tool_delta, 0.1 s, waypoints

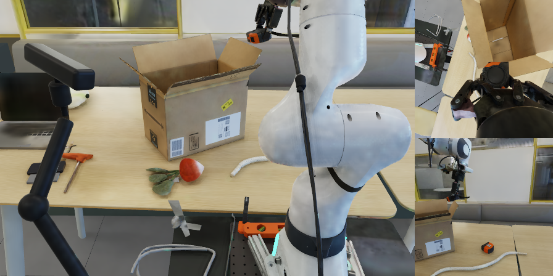R 182 323 1206, -25 95 -16, -26 10 96, 68. Camera 728, 0 51 86, 100 0 0

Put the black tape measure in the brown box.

R548508515502497479460
